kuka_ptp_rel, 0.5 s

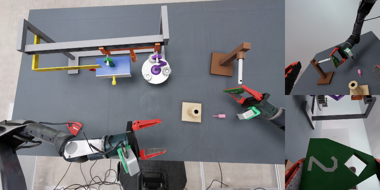R joints -6 102 -80 -48 45 -70, 401 -367 152, 64 77 -2, 4 0 100, 80. L joints -15 134 -26 99 27 -41, 244 -26 329, 16 -99 0, -85 -13 -50, 94. Camera 304 -8 717, 15 7 -99, -2 -100 -7

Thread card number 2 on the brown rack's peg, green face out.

R: PTP_REL {A1 0.15, A2 0.28, A3 0.89, A4 3.65, A5 -1.37, A6 -1.85}
R: GRIP(63.8)
L: GRIP(94.7)
